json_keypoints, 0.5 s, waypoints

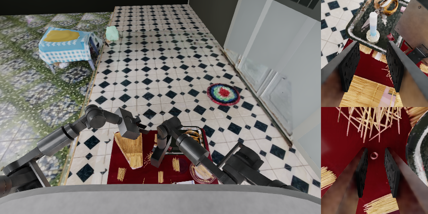R 437 -7 14, 1 0 -100, 90 -44 0, 19. L 535 84 188, 20 -63 -75, -91 -40 9, 31. Base. Camera 60 -1 910, 67 0 -75, 0 -100 0
{"right": {"points": [435.9, -7.2, 134.1, 418.9, 2.1, 14.0, 454.3, -15.3, 14.1]}, "left": {"points": [510.8, 159.8, 277.3, 511.9, 73.8, 189.8, 558.9, 94.4, 185.3]}, "base": [0.0, 0.0, 0.000]}

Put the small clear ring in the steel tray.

{"right": {"points": [432.5, -3.7, 131.9, 422.4, 2.2, 11.9, 443.3, -8.0, 11.9]}, "left": {"points": [510.7, 159.9, 277.2, 511.7, 73.8, 189.7, 558.9, 94.6, 185.1]}, "base": [0.0, 0.0, -0.001]}
